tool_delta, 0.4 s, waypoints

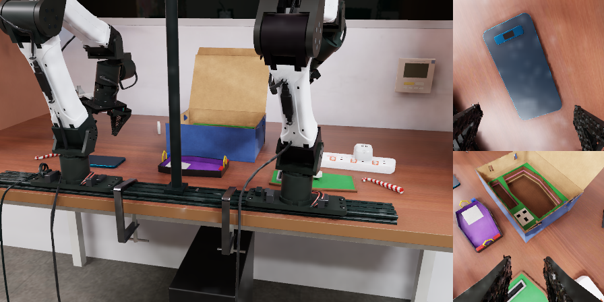R 133 151 974, -47 67 58, 78 0 63, 29. L -335 283 1015, -21 97 8, 55 5 83, 87. Camera 367, 0 31 95, 100 -1 0

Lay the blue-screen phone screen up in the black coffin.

R500500500500500500499 L535487521505503455501
